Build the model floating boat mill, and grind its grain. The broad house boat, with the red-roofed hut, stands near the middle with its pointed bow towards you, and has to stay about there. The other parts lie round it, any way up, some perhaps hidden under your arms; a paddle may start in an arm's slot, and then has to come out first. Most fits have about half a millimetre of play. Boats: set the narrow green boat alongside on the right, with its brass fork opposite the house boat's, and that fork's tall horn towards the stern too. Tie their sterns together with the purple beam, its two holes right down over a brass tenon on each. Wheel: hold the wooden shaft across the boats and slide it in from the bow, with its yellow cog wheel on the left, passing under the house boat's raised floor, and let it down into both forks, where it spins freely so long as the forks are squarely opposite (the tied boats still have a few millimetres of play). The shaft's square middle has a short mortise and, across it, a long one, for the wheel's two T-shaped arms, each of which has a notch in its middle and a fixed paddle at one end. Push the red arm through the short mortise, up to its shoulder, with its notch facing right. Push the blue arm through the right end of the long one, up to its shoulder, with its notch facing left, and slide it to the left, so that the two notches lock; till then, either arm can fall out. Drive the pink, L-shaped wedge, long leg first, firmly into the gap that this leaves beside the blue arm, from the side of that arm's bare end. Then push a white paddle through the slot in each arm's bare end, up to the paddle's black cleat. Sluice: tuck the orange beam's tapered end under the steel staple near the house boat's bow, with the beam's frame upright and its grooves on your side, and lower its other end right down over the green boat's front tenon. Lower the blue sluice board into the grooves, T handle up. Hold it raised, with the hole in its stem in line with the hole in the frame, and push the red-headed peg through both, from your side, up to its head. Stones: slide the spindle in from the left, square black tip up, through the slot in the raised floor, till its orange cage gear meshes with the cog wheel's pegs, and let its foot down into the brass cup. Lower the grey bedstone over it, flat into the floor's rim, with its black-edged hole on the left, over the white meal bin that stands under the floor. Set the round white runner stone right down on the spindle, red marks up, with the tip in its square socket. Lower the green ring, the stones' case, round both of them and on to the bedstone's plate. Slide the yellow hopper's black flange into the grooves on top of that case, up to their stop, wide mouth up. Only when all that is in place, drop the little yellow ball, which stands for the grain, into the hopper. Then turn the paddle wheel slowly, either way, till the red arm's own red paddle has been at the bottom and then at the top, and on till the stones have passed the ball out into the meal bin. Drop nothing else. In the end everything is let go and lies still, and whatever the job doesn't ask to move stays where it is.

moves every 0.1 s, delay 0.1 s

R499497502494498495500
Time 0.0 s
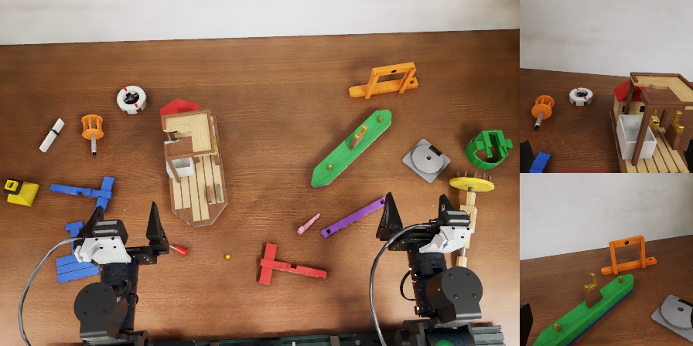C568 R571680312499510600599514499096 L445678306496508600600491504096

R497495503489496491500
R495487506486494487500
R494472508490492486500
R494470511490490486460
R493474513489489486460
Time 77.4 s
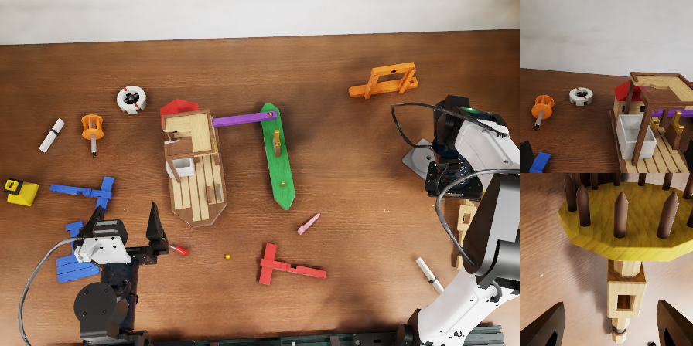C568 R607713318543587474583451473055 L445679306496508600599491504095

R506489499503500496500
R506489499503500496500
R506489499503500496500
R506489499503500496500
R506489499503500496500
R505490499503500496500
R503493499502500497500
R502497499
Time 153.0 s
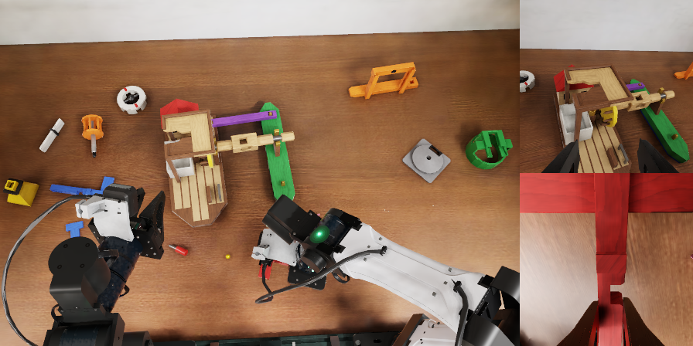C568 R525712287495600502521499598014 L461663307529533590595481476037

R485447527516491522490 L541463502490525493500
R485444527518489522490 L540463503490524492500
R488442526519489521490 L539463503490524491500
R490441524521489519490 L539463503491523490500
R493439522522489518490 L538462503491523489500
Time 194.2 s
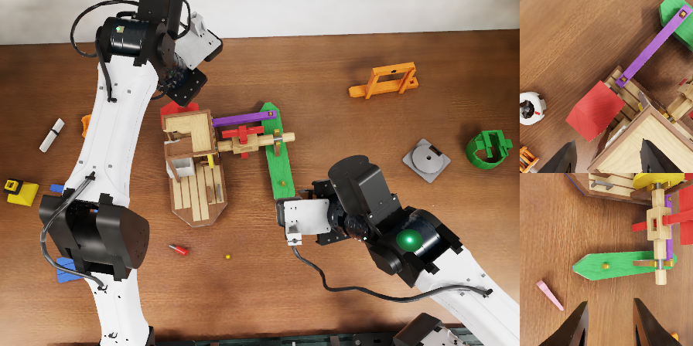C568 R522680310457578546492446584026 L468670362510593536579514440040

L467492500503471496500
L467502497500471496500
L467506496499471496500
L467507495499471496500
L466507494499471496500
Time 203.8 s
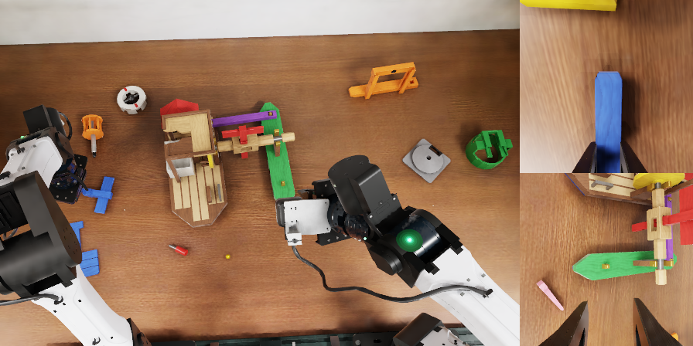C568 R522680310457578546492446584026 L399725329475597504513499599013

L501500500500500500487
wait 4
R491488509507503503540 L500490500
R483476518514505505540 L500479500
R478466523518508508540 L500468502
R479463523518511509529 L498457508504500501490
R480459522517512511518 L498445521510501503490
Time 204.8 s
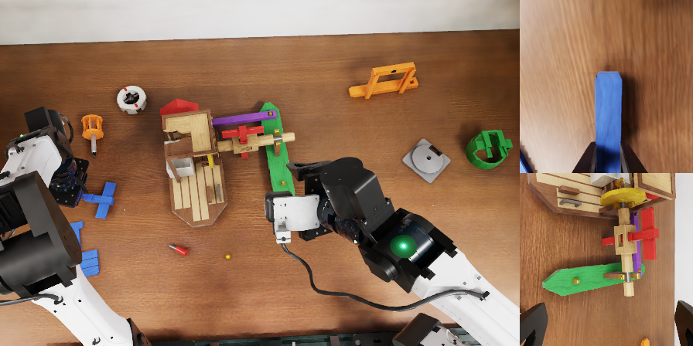C568 R515673314453566558497433574084 L400724326477597498513505599013

R481457520516513512500 L501437528513502503490
R482453518515514515500 L510431533515503501490
R482449515514514517500 L518428538517505500490
R484448512513514519500 L528427540519507498490
R486447509512514520500 L532425538520507497490
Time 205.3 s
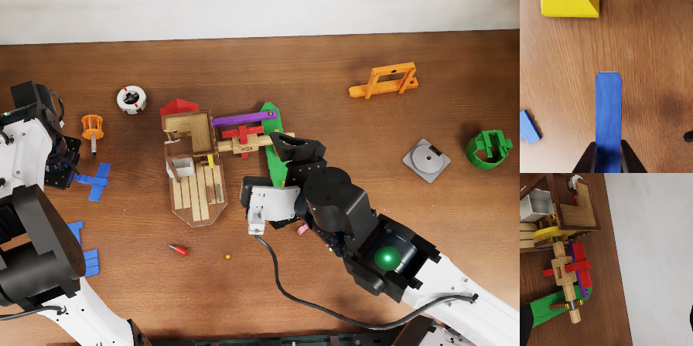C568 R505654320450539577519418554095 L404704334478597508519496598013

R488452508510513520500 L538428536521508496490
R490455508508512520500 L543431534522508495490
R493468512505510515500 L545440529521508494490
R494478516503508511500 L544447525520508493490
R493484517502506508500 L541452523519508493490
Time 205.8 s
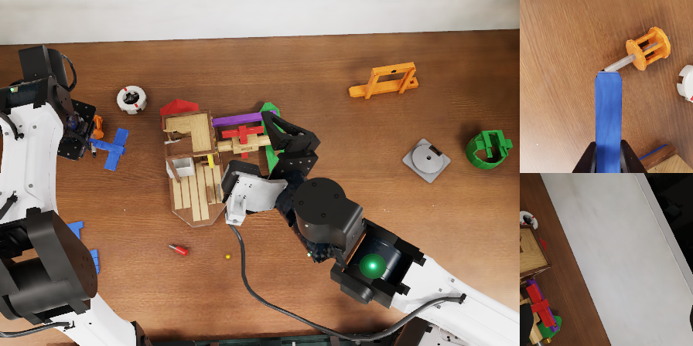C568 R500642322453520586540418541095 L419688344485595528529477593013

R495487513501504506500 L541452522519508493490
R498487509500503506500 L543451519518509493490
R501486507501503506500 L543450517518509493490
R500486506501503505500 L544448515518509492490
R500487506501503505500 L544448513518509492490
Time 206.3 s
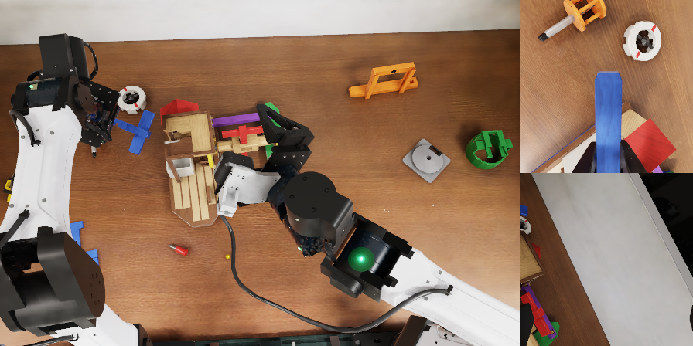C568 R498641324454519587542419540095 L433679350496590543537462585013

R501488506501503505500 L544447511518509492490
R501488506501502505500 L545446508518510491490
R500488506500502505500 L545447505517510491490
R500489506500502504500 L545448503516511491490
R500488505500502504500 L545448500515511490490
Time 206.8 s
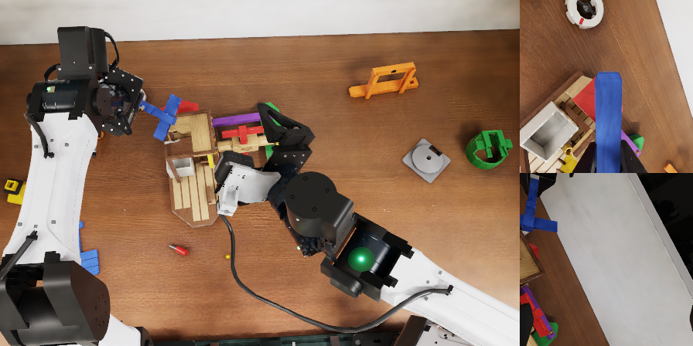C568 R498641324454518587543419540095 L447669354507583555543448574013

R500489505500502504500 L545448498515511490490
R500490505500502504500 L545446497516511490490
R500490506500502504500 L545444494516512490490
R500490506500502504500 L544445490515512490490
R500491505500502504500 L541448489514511490490
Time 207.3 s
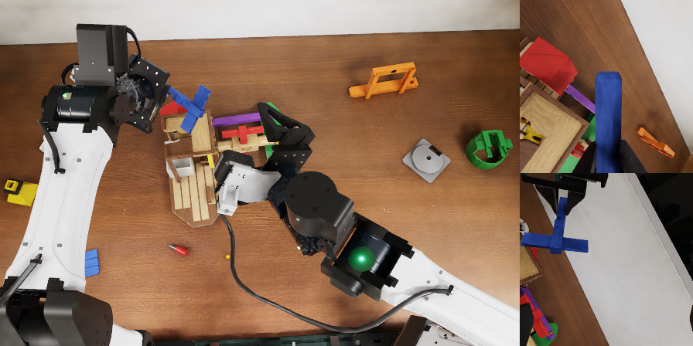C568 R498641324454518587543419540095 L462659354522575562547436561013

R500490505500502504500 L532455491512509491490
R500491505500502504500 L527459490510508492490
R500490506500502504500 L524462489509507493490
R500491506500502504500 L524461489510507493490
R500490505500502504500 L522460489510507493490
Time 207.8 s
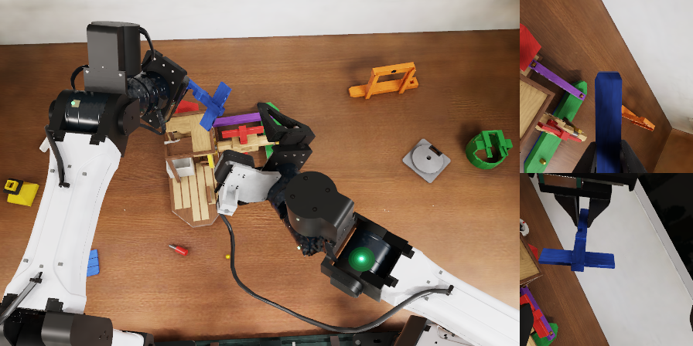C568 R498641324454518587543419540095 L472652352533568565547428551013

R499490505500502504500 L519463489509506494490
R500490505500502504500 L517467489508505494490
R500490506500502504500 L516468490508505495490
R500491506500502504500 L515468490507505495490
R500490505500502504500 L515469489507505495490
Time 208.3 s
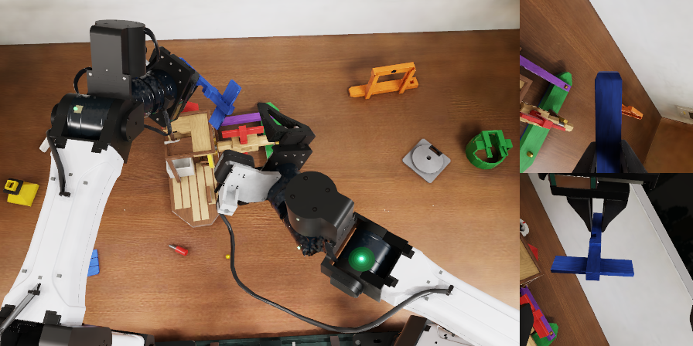C568 R498641324454518587543419540095 L477648351538564566547425546013

R500491505500502504500 L514469490507505495490
R500490506500502504500 L512469491507504495490
R500491506500502504500 L510470492507503496490
R500491506500502504500 L508471492507503496490
R500491505500502504500 L508471492507503496490
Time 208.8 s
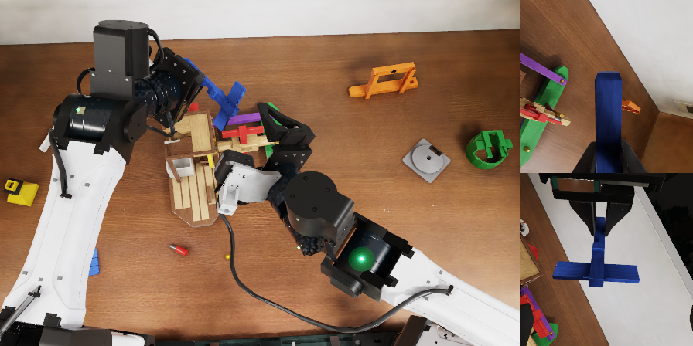C568 R498641324454518587543419540095 L479647350540564566547424545013

R500490505500502504500 L507471492507502496490
R500491505500502503500 L507472492507502496490
R500490505501502504500 L507473492506502497490
R500490506501502504500 L507474492506502497490
R500491506500502503500 L507475492505502497490
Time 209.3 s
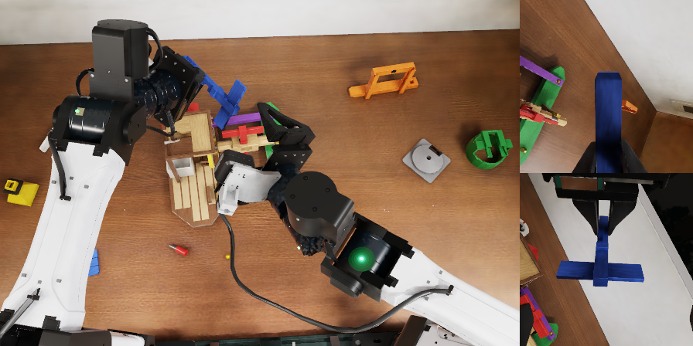C568 R498641324454518587543419540095 L479646350541562567546423544013

R500491506500502503500 L506475492505502497490
R500491505500502503500 L506475493505502497490
R500491505500502503500 L506475492506502497490
R500491505500502503500 L506475492506502497490
R500491506500502503500 L506475492505502497490
R500490506501502504500 L506476492505502497490
R500492504500502503500 L506475493505502497490
R500494504500501503500 L506475493505502497490
R500494504500502503500 L506475492506502497490
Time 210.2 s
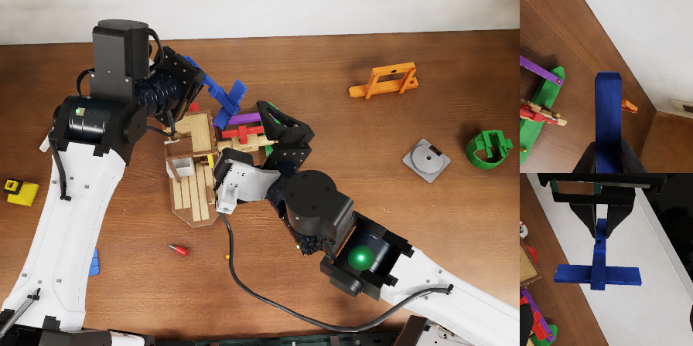C568 R498640324454518587544419539095 L479646350541562567546423544013

R500494504 L506475493505502497490
R500494504500501503500 L506476492505502497490
R500494504 L506475493506502497490
R500494503 L506475493505502497490
R500494503 L506475492505502497490
R500494503 L506475492505502497490
R500494503 L506475493505502497490
R500494503 L505479494505502497490
R500494503 L504483495504502498490
R500495503 L504486495503501498490
R500498502 L503488496503501499490
L502491497
L502494498501501499490
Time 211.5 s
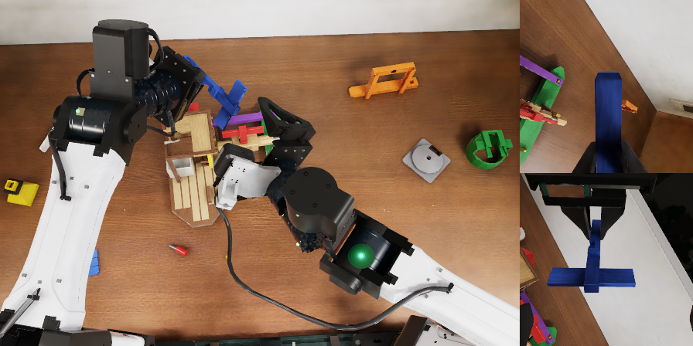C568 R498638325455517588546420539095 L479646350541562567546423544013

L501495498
L502494498
L502494497
L503494497
L502494497
L502494497
L503494497
L503493497
L503493497
L502493498
L502493498
L502494498
L503493497
L503494497
L503494497
L503494497
L502494497
L502493498
L502494498
L502494498
L502493498
L502493497
L503493497
L503493498
L502493498
L502493498
L504483495503502498490
L507473491506502497490
L506473492506502497490
L506474492506502497490
L506474493505502497490
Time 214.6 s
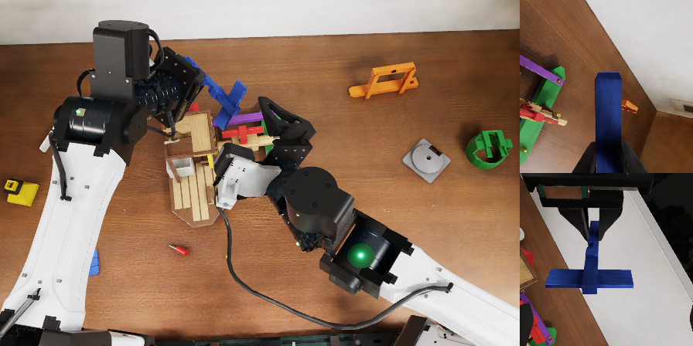C568 R498638325455517588546420539095 L479646350541562567546423544013

L506475493505502497490
L506475493505502497490
L506474493506502497490
L506474493506502497490
L506475493505502497490
L506475493505502497490
L506474493506502497490
L506474493506502497490
L506474493506502497490
L506475493505502497490
L506475493505502497490
L505477494505502497490
L504481495504502498490
L504482496504502498490
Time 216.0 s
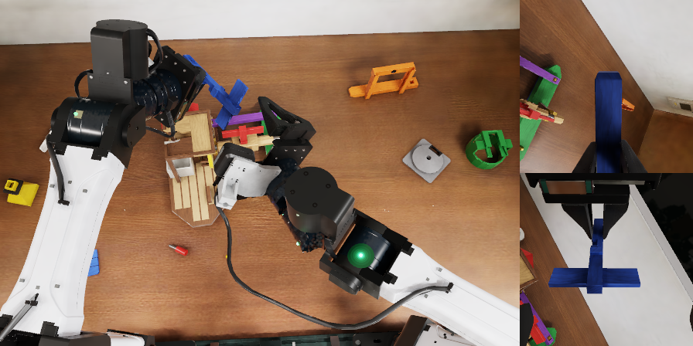C568 R498638325455517588546420539095 L480645349542561567546422542013

L503482496504501498490
L503482496504501498490
L503482496504501498490
L503482496504501498490
L503482496504501498490
L503484496503501498490
L503490497
L502497499
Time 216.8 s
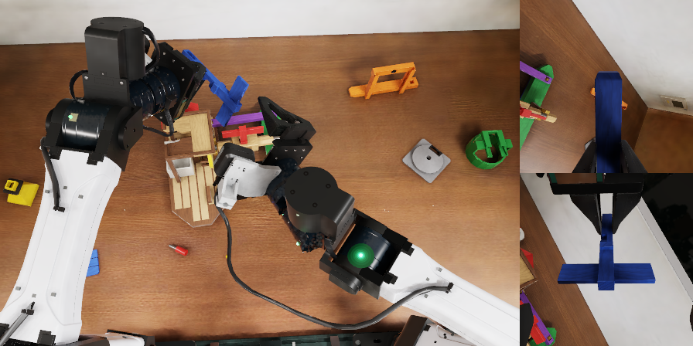C568 R498638325455517588546420539095 L480640349543558569545420539013

hold
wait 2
R496501507 L500502500
R493502514 L500502500
R493501513 L500502500
R492499512 L500502501
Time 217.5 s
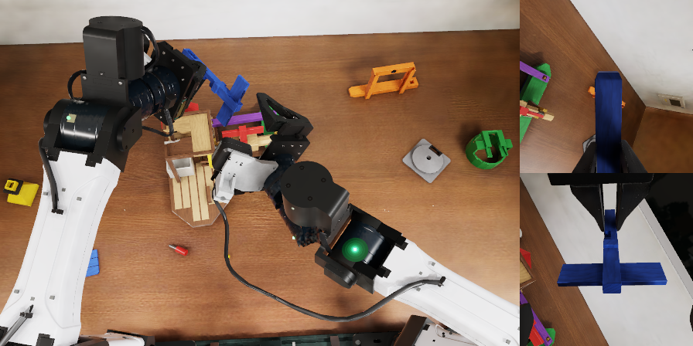C568 R497641329456518588546420539095 L481639348544558569545419539013

R492495510 L500502501
R492495511 L500502501
R493497508502498500500
R493497507 L500502501
R494497507 L500502501
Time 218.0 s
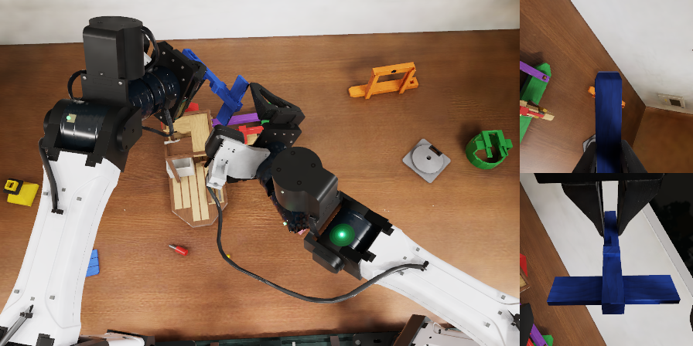C568 R495640333456516588547420538095 L481639348544558569545420539013

R494497507
R494496507
R495495506
R496496503 L500502501
R497496501 L500502501
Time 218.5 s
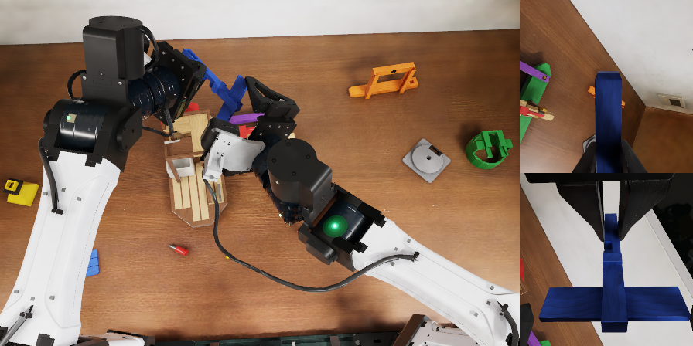C568 R493641335455517588546420539095 L481639348544558569545420539013

R497495500 L500502501
R498495500 L500502501
R498495500 L500502501
R498495500 L500502501
R498496500 L500502501
R498496500 L500502501
R498496500
R498496500
R498496500
R498496500
R499497500
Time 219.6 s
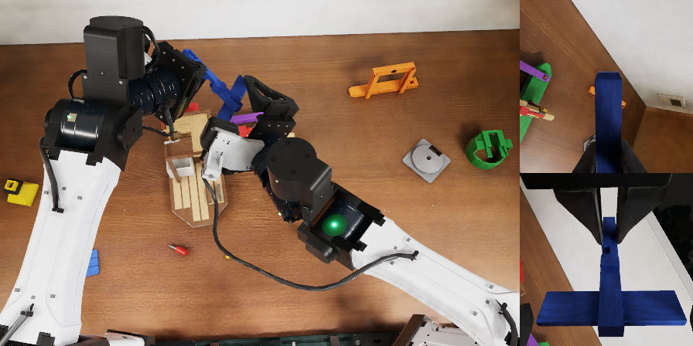C568 R493640336455516588546420538095 L481640348544558569545420539013

hold
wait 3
R498501502
R497502504499500500500
R498502503
R499501502
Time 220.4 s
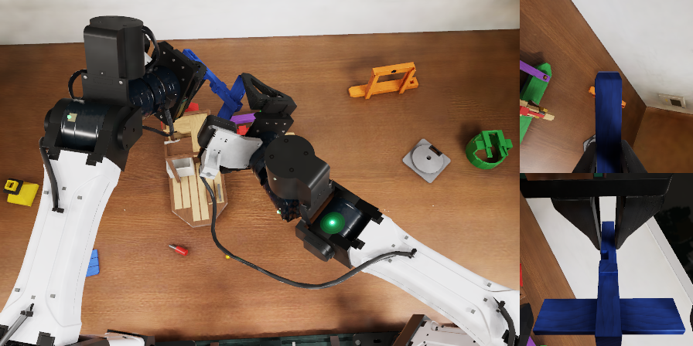C568 R492640336454516588546420538095 L481640348544558569545420539013

R501501500499500500460
R501501500499500500460
R501501500499500500460
R501501500499501500460
R501501501499501500460
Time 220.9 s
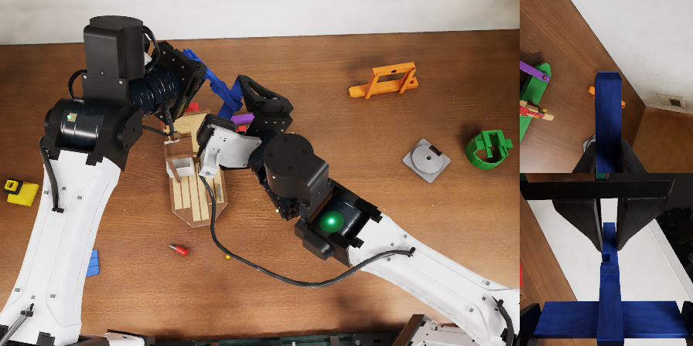C568 R492640336454516587546420539084 L481640348544558569545420539013

hold
hold
hold
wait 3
L500500500500500501514
L500500500500500501514
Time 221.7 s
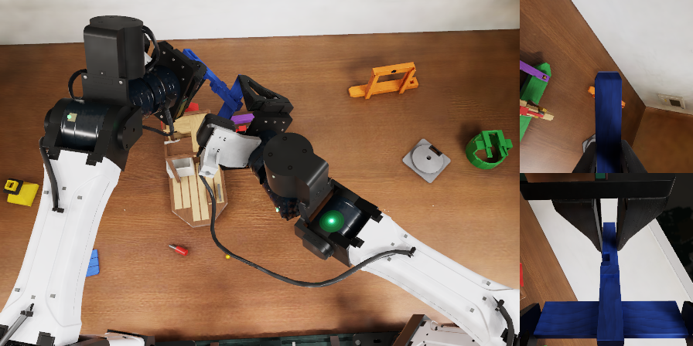C568 R492640336454517587545420539084 L481640348544558569544420540014

L500500500501500501511
hold
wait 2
L496494494
L491488487500499499500
L487483482
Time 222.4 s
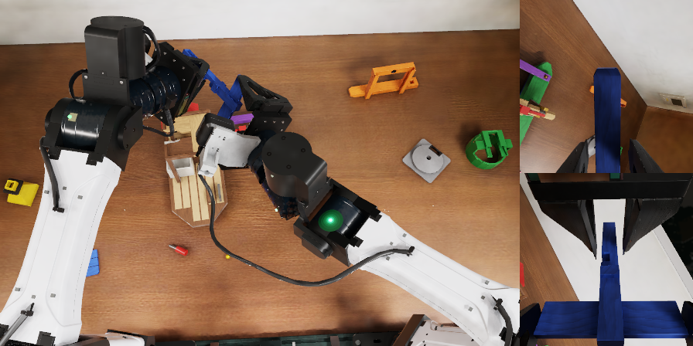C568 R492640337454517587546420539084 L481641348544559568545420540026

L487475478
L484469477505500499500
R502499500 L484468476505500499500
R502499500 L489473484505500499500
R502499500 L494480490504500499500
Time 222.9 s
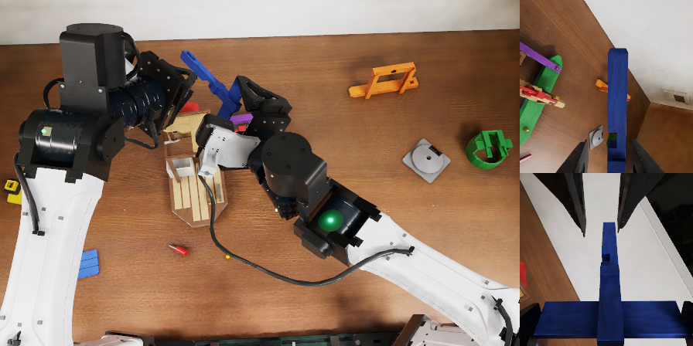C568 R491641336454517587545420540084 L477636341544560567545421542026

R502499500 L496487494503500499500
R502499500 L496490495
R502499500 L496489495
L496490496
L496489496
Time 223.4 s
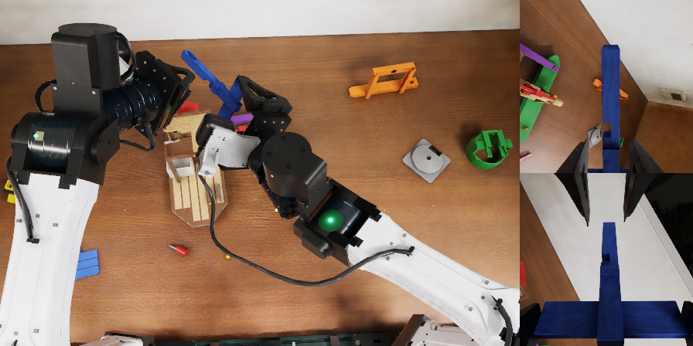C568 R492641336454517587545420540084 L476635340544560567546421541026

L496490496
L496490496
L496490496
L496490496
L496490495
L496490496
L497490496
L497491496
L497491496
L497491496
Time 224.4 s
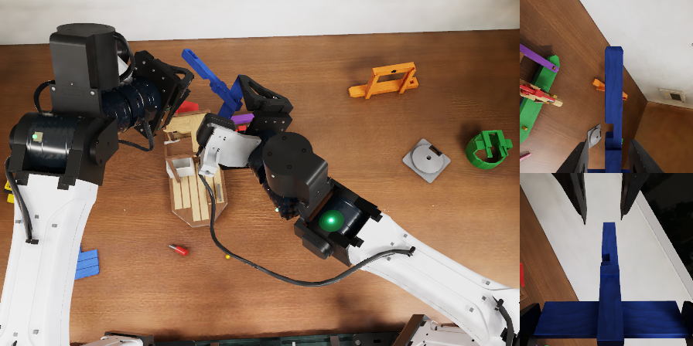C568 R492640336454517587546420539084 L476634340544559567545421541026

L497491496
R500502500 L497491496
L497492496
R500502499 L499494498
R500502499 L500498499
R500502499
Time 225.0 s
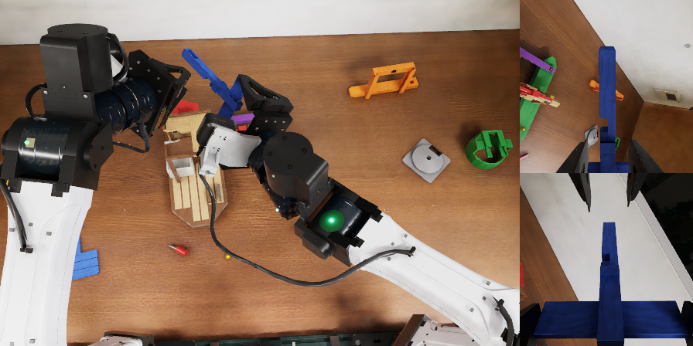C568 R492640336454517587546420539084 L475632339544558569545419539026

R500502500
R499503500
R499503500
R499511493497503503490 L497516500494500499500
R499520486494506507490 L495531499489499498500
R500525483492508509490 L493540500487498497500
R499527479491509510490 L494552498483498496500
R502527478491510512490 L493556496480498495500
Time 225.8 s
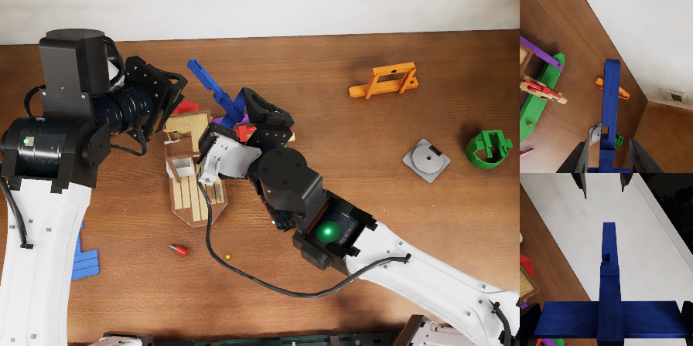C568 R492646333458519589552425540084 L473637338544562565543422545026

R503525479492510512490 L494554496481497494500
R506526477493512513490 L495555495480497494500
R508527475493513514490 L495558493478497493500
R509525477494512513490 L495553492480497493500
R512524477495513514490 L495554489479496493500
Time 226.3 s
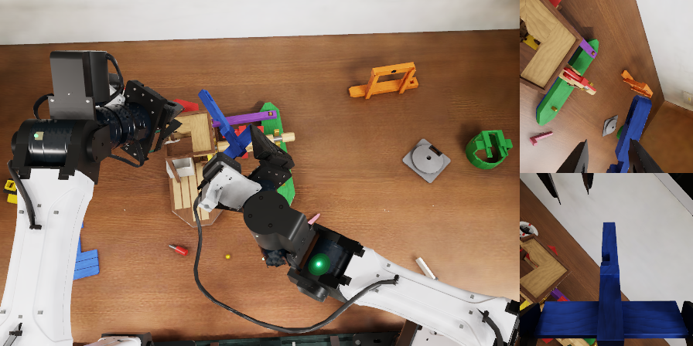C568 R494657323468522592568438539084 L470655335546572552536431563026

R514525475496514515490 L495554486478496492500
R513522477496512513490 L496549487480496493500
R513525479497512514490 L496550485480496492500
R513527480498513516490 L497550481479495491500
R510525482498510512490 L498545483481495492500
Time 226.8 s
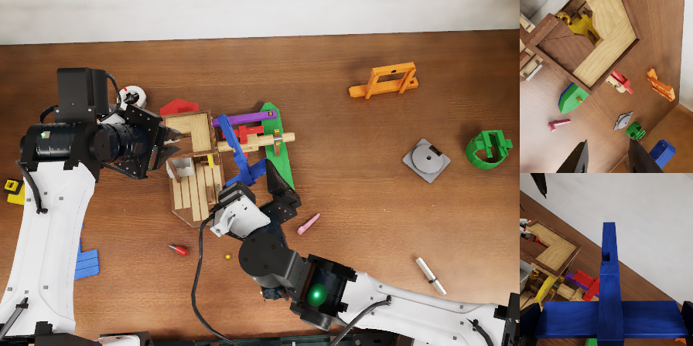C568 R499666314477520595583454530084 L467669329550577539529442577026

R506533488497509511490 L499543481480495491500
R501541492496508512490 L499542479480495491500
R498545493496506509490 L499540479480495491500
R497549494495505509490 L500539479480495491500
R498549495495504511490 L501538477481494491500
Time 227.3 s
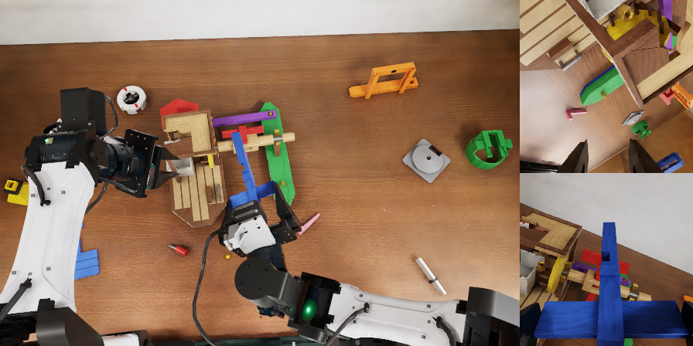C568 R500678311483519597593470522084 L465680323555579527520456587026

R498551495495504510490 L501537476481494491500
R501554494495503509490 L501536474480494490500
R503552493495503510490 L502533474480493490500
R505550493495503509490 L503532474481494490500
R503537493496502505490 L504524481485495492500
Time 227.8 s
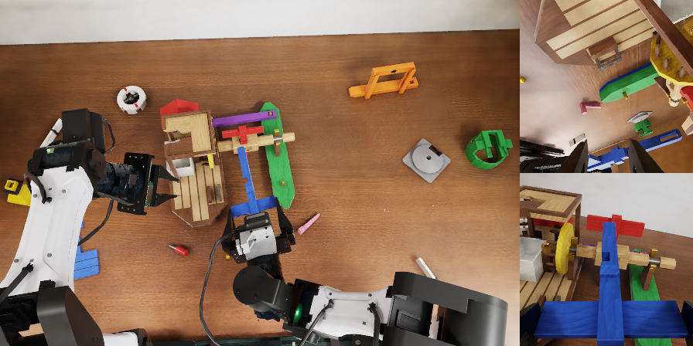C568 R500693311484520597597487519084 L464689316560578518511469594026

R504532496496502504490 L504518487489497494500
R505528498497502505490 L504513490491498496500
R506530498497502504490 L503513491492498497500
R507529499496502502490 L502513491492498497500
R505523499497501500490 L502513492492498497500
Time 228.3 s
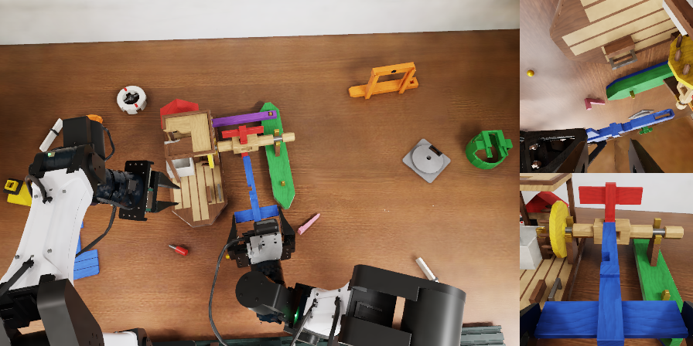C568 R501702310485522596599498516084 L465691314563576516509473596026

R503518502 L502513492492498497500
R502516505 L503514491492498498500
R502516507498500497490 L503513492492498498500
R500515507498499497490 L503513491492498498500
R498514507498498497490 L503513492493499498500
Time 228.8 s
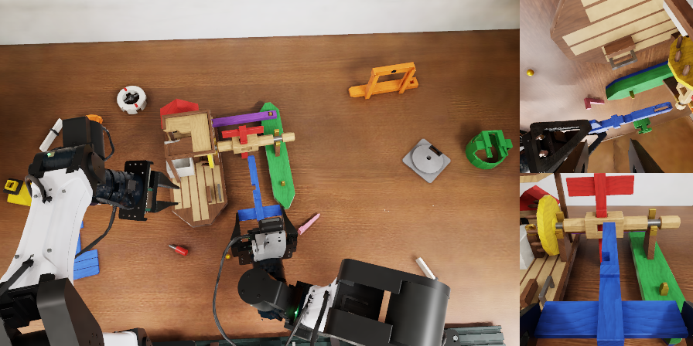C568 R503705313487521597599503513084 L465691314563576516508474596026

R497513506498498497490 L503513492493499498500
R496512503498497496490 L503513492493499498500
R495511501498497496490 L503513492493499498500
R494510500498497496490 L503513491493499498500
R495510500498498496490 L503513492493499498500
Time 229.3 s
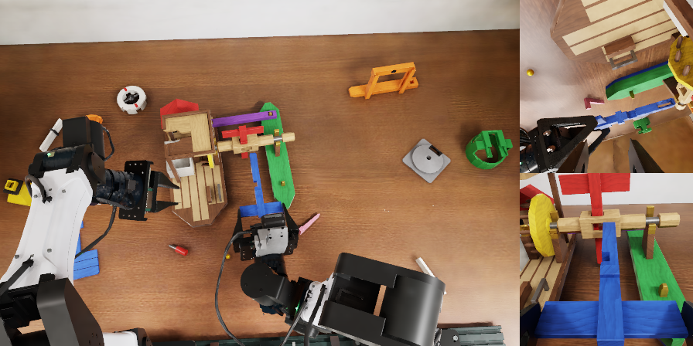C568 R503706314486522597599504513084 L465691314563576516508474596026

R495510500498498496490 L502511493494499498500
R495510500498498496490 L502509494495499498500
R495509500499498496490 L502509495495499498500
R495509500499498496490 L502508495495499498500
R495509500499498496490 L502508495495499498500
R495509500499498496490 L502508495495499499500
R495509500499498496490 L502508495495499499500
R495509500499498496490 L502508495495499499500
R495508500499498496490 L502508495495499499500
R495508500499498496490 L502508495495499499500
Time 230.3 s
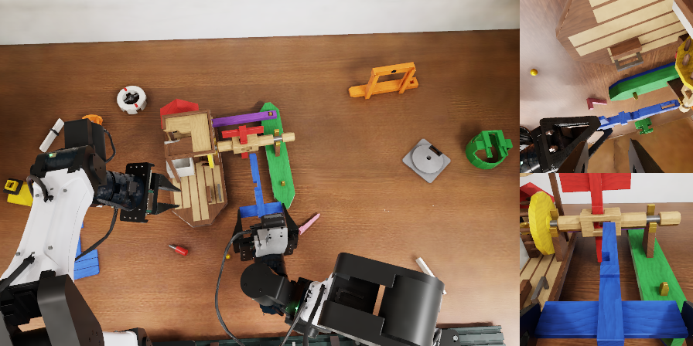C568 R503707314486522597599503513084 L465692313563576514507476597026

R495508500499498496490 L501507495496499499500
R495508500499498496490 L501504497
R495508500499498496490 L501502498
R495506500499498497490
R496503500
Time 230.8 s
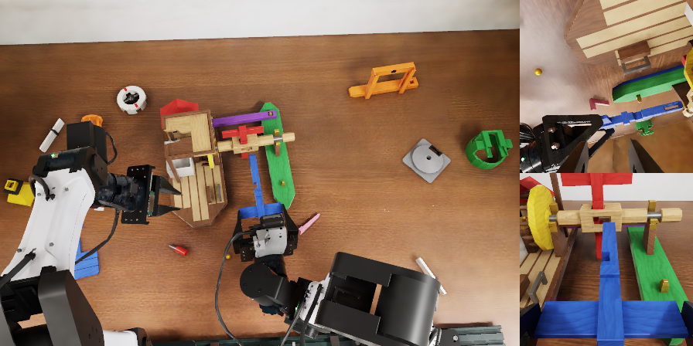C568 R503708314486523596599501514084 L465694312564576512506479598026

R497501500
R497501500
R498501500
R498501500
R498501500
R498501500
R497500503
R497499506498500499490
R497499508
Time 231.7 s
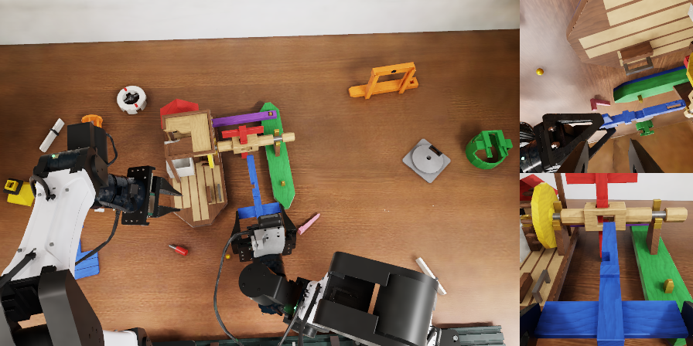C568 R502709314486525596599499515084 L465694312564576512506480598026

R498496509
R497493506
R498494503
R498494501
R498494501
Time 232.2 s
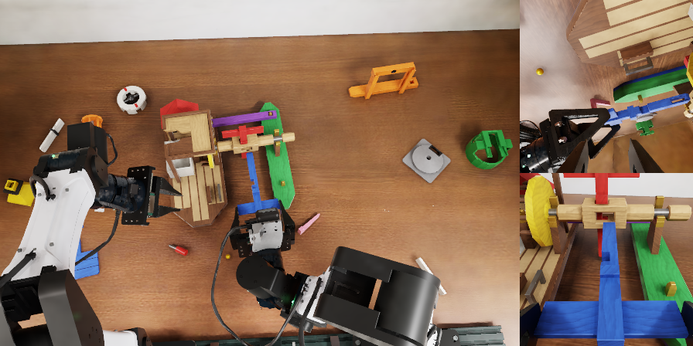C568 R502709316486526596599499515084 L465694312564576512506480598026

R499494502
R499494502
R499494501
R499494501
R499494501
R499494501
R499494501
R499494501
R499494501
R499494501
R499495501
R499496501
R500498501
R500498501
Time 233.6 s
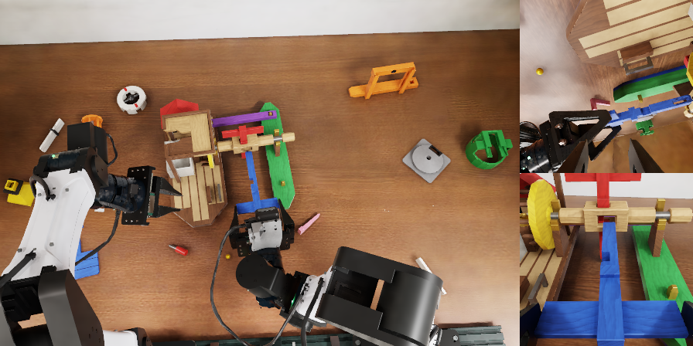C568 R502708317486526596599500515084 L465694312564576512506480598026

R500498500
R500498500
R500498500
R500498500
R500498500
R500498500
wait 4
R500500502500500500509
R500500504
R499499505
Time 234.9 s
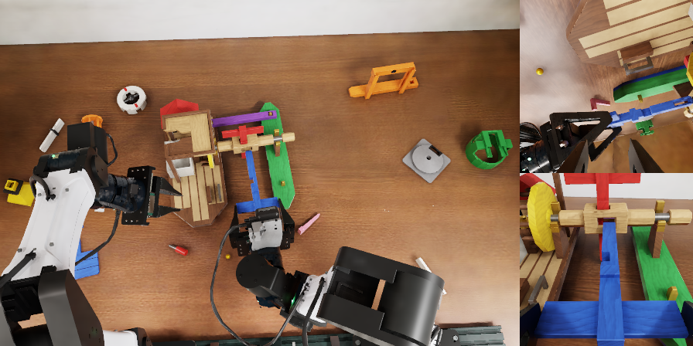C568 R502708317486526596599500515084 L465694312564576512506480598026

R498499505
R497499505
R498500506
R498500506
R498501506
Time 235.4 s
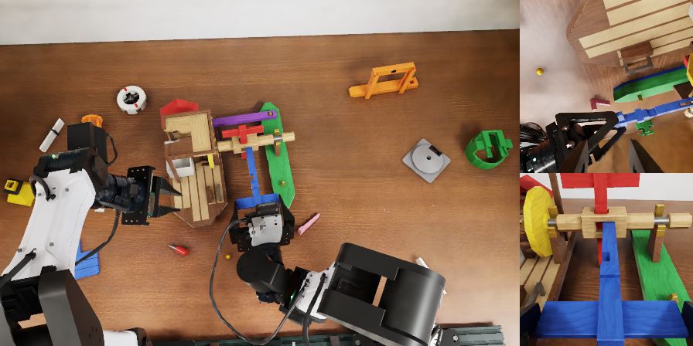C568 R502707319486526596599500514084 L465694312564576512506480598026

R498501506
R499502506
R499503506
R499503506
R500500500
